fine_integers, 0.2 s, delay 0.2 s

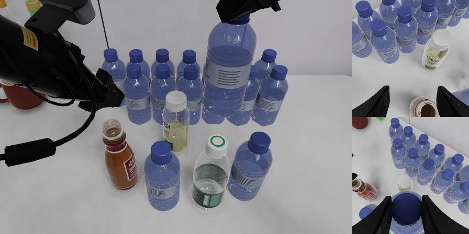R 319 -84 342, 55 41 -73, 59 -81 0, 29. L 325 99 211, 54 -36 -76, -55 -84 1, 52. Camera 34 -16 440, 72 0 -70, 1 -100 1
31916,-8394,34246,-25892,-8488,-10196,2902,32535,9934,21086,26505,-7889,9765,5209

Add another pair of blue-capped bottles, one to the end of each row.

32171,-7610,35353,-25465,-8548,-10690,1023,27757,9248,21111,25816,-9251,9639,5256
